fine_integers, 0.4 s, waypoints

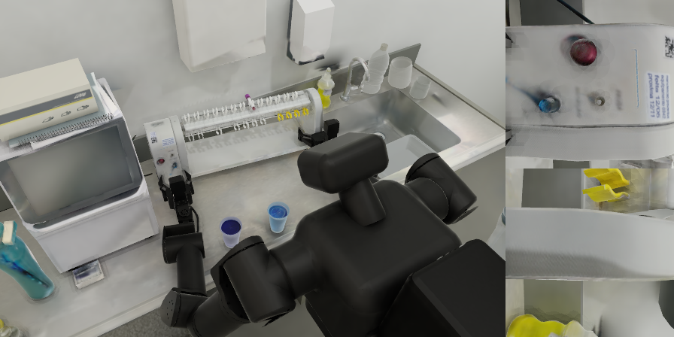R 632 -352 88, 99 -14 -4, -14 -99 1, 94. L 647 200 76, 98 -17 -4, -17 -99 0, 67. Camera -293 402 1100, 60 -33 -73, -48 -88 0
63164,-35200,8838,21898,-1489,21001,9370,64732,19966,7604,21807,-1850,20889,6694

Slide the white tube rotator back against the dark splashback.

63690,-35249,8836,21863,-1700,21029,9279,64732,19967,7604,21807,-1848,20888,6591
